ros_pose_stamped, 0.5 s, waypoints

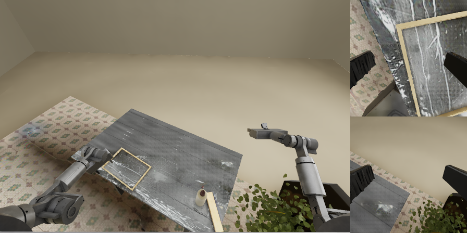R 718 -513 323, 75 -1 -66, 0 -100 1, 96. L 598 477 67, 21 2 -98, 69 -71 14, 96. Base. Camera 61 0 1132, 69 0 -72, 0 -100 0
right_pose: {position: {x: 0.7175, y: -0.5126, z: 0.3230}, orientation: {x: 0.912, y: 0.001, z: 0.409, w: 0.004}}
right_gripper: {position: 0.0957}
left_pose: {position: {x: 0.5982, y: 0.4774, z: 0.0673}, orientation: {x: 0.920, y: 0.378, z: 0.101, w: 0.032}}
left_gripper: {position: 0.0958}
base: {forward: 0.0000, left: 0.0000, turn_left: 0.000}

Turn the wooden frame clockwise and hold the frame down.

right_pose: {position: {x: 0.7175, y: -0.5128, z: 0.3228}, orientation: {x: 0.912, y: 0.001, z: 0.409, w: 0.004}}
left_pose: {position: {x: 0.5635, y: 0.4422, z: 0.0443}, orientation: {x: 0.880, y: 0.475, z: 0.000, w: 0.000}}
base: {forward: 0.0001, left: 0.0000, turn_left: -0.001}
